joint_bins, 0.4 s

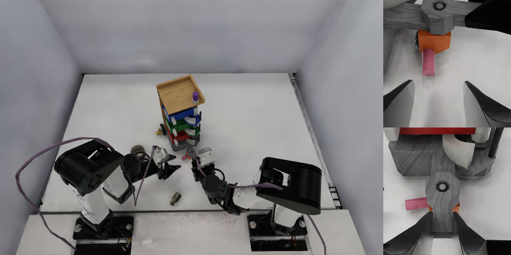R joints 70 100 20 65 47 10, 233 -21 67, 91 37 -17, 37 -93 1, 16. L joints -34 106 8 86 29 4, 232 57 44, 45 -88 -17, -89 -46 2, 43. Camera -109 9 852, 53 -2 -85, -2 -100 1

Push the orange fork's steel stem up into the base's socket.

128 126 129 125 127 129 95 127 127 128 127 126 127 118
